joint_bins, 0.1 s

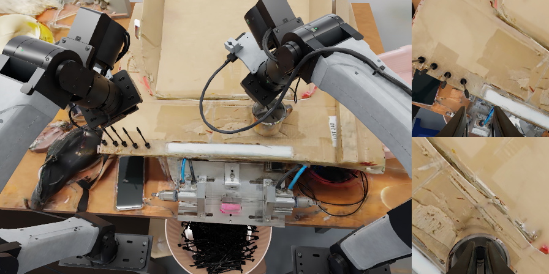R joints 34 92 91 -62 5 -16, 325 -66 279, 42 18 -89, 71 -67 20, 10. L joints -21 69 80 -78 -6 -50, 239 200 304, 40 -4 -92, 46 -85 24, 22. Camera -81 -4 778, 48 7 -87, 7 -100 -4

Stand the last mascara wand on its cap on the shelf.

136 129 141 116 139 128 9 128 128 128 128 128 128 59
